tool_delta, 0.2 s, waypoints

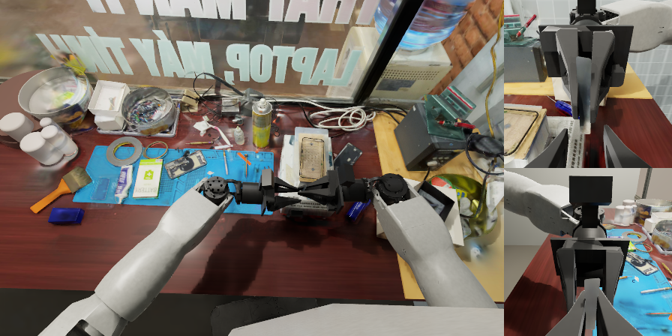R 128 586 247, -100 9 3, 3 0 100, 8. L 116 616 246, 100 8 -2, -2 -1 -100, 29. Base. Head -12 62. Camera 818, 0 88 47, 100 0 0

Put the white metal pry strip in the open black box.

R500500500500500500492 L500500500500500500505
